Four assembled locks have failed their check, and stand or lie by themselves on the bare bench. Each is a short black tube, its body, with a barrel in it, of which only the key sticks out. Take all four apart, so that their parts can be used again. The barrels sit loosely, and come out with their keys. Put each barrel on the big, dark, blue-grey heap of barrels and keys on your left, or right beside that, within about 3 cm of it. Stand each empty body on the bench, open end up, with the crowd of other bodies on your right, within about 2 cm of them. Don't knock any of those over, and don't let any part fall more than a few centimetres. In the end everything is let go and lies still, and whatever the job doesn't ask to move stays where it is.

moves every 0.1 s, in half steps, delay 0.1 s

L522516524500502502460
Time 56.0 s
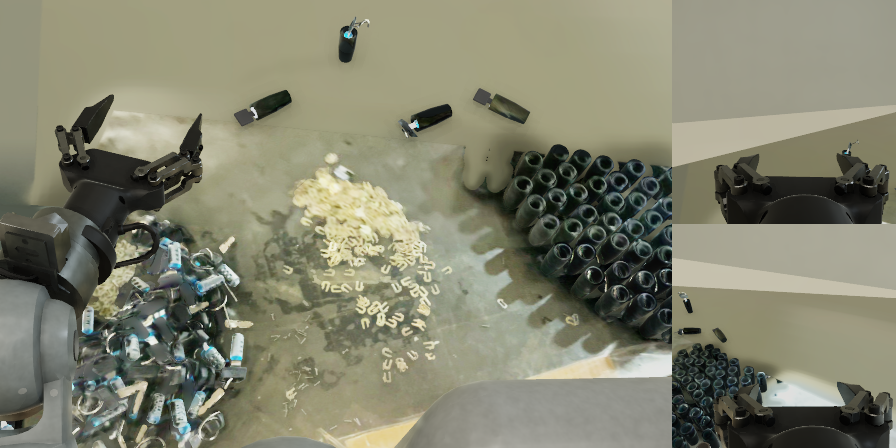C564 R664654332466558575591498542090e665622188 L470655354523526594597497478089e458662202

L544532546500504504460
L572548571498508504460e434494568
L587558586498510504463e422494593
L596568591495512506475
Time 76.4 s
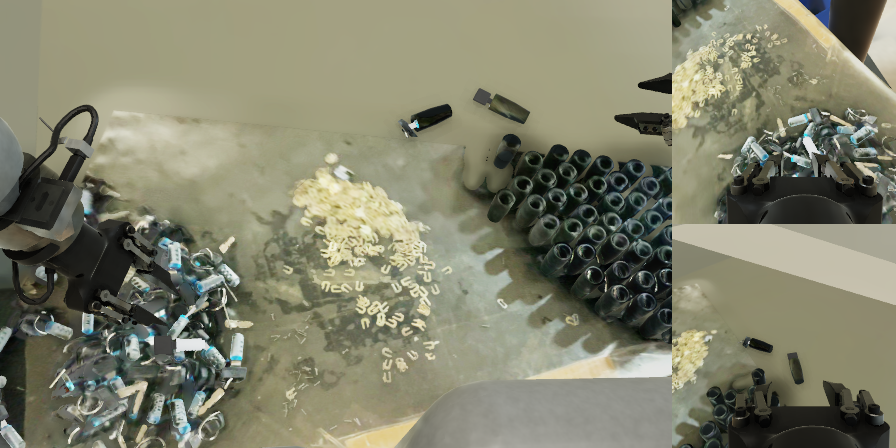C564 R598673371440565547561500579060e696604262 L474690315548588494466513407034e417614233

L563508558540548502500
L559510559542548502500
L561510560542546502500
L563510556540546502500
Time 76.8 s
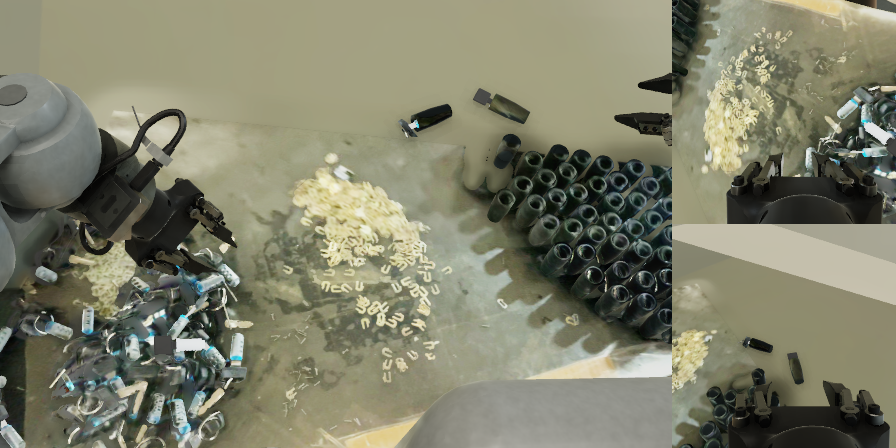C564 R598673371440565547561500579060e696604262 L486692330547588507436539434034e415606245

L561512556540546502500
L563514560544550502500
L565514564546552502500
L566516566546552502500
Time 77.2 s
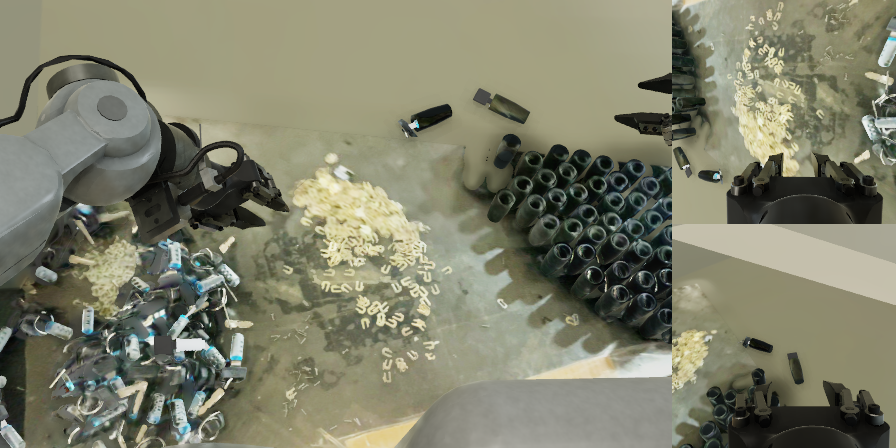C564 R598673371440565547561500579060e696604262 L500694344550584520419554477034e416600259

L568516570548552502500
L568516572548552502500
L568514574548554502500
L566516576548554502500
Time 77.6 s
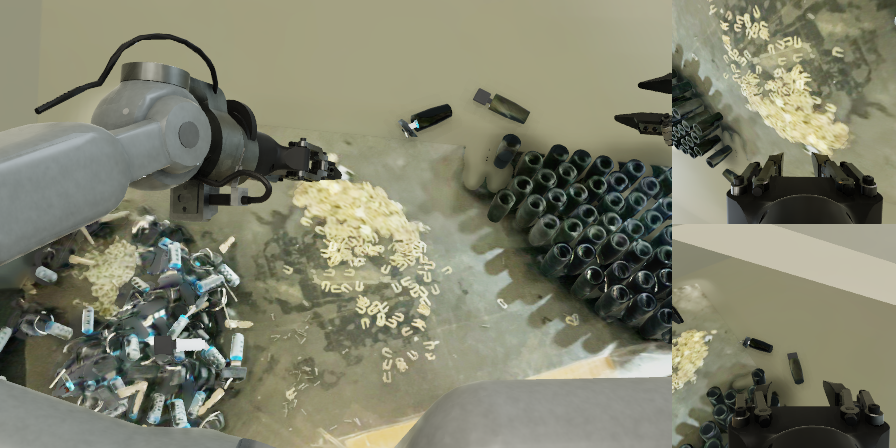C564 R598673371440565547561500579060e696604262 L515696359559576528420551531034e420597277

L563516578550552502500
L559516577548550502500
L558516575548550502500
L544514566538538503500
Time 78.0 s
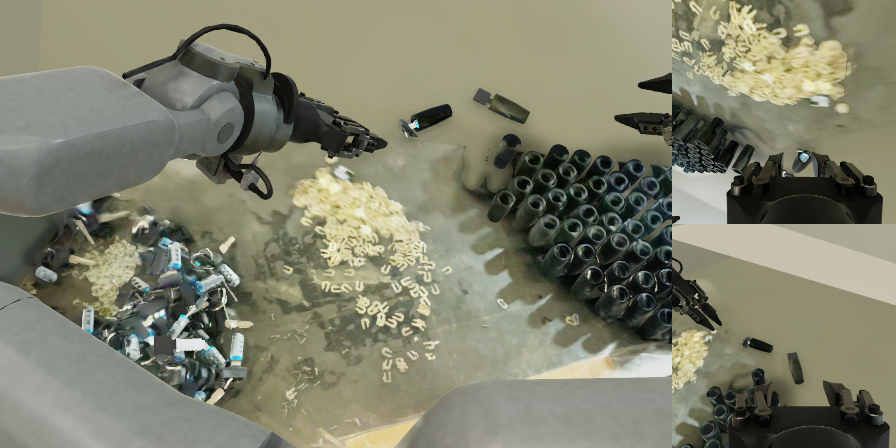C564 R598673371440565547561500579060e696604262 L530697375570565528441531575034e429598296

L532514551528528502500e545508558
L515506529516514501500
L499506510
L496504500
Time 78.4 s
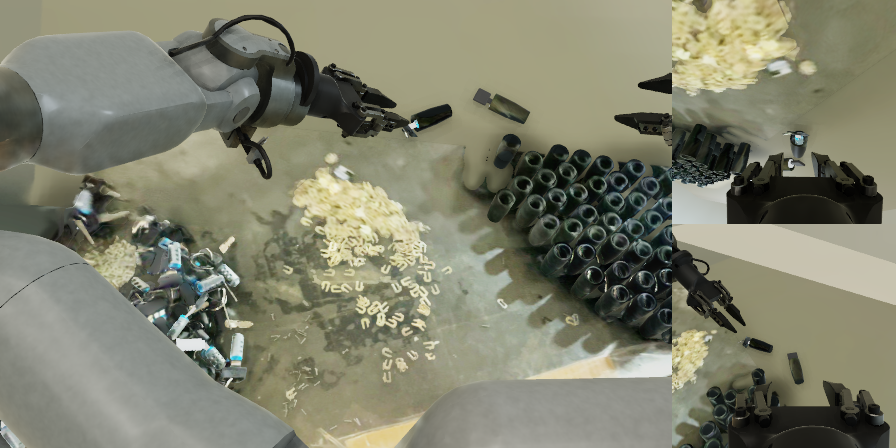C564 R598673371440565547561500579060e696604262 L536699383574561527455516588034e437600306

hold
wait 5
L517514508
L535530515
L545534516
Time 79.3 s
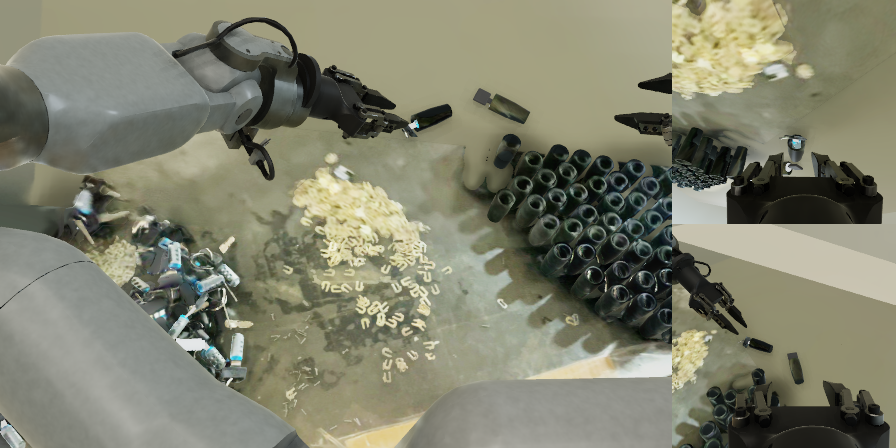C564 R598673371440565547561500579060e696604262 L538701384574562527455516588034e438601308

L539532517
L529522515
L521516510
L509506507500498500466
